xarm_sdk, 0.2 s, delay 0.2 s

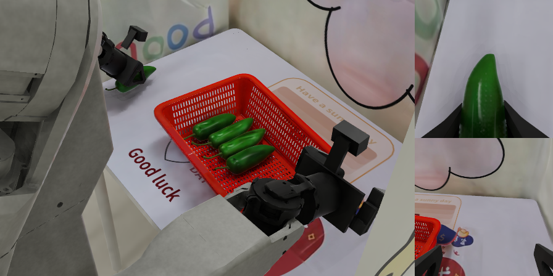R 439 -257 269, 92 -2 -38, -1 -100 2, 89. L 497 425 37, 61 6 -79, 9 -100 0, 36. Base. Head 0 61. Camera -76 -506 870, 47 54 -70, 75 -66 0
right.set_servo_cartesian([439.3, -256.7, 269.1, 176.4, -67.5, 2.6])
right.set_gripper_position(839)
left.set_servo_cartesian([497.1, 425.0, 37.1, -179.6, -38.2, 5.2])
left.set_gripper_position(337)
base.move(0.0, 0.0, 0.0)
head.move(0.0, 61.5)

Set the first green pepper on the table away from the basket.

right.set_servo_cartesian([439.4, -256.7, 269.1, 176.4, -67.6, 2.6])
left.set_servo_cartesian([499.2, 425.2, 26.9, -179.7, -37.8, 5.2])
left.set_gripper_position(478)
base.move(-0.1, 0.1, 0.0)
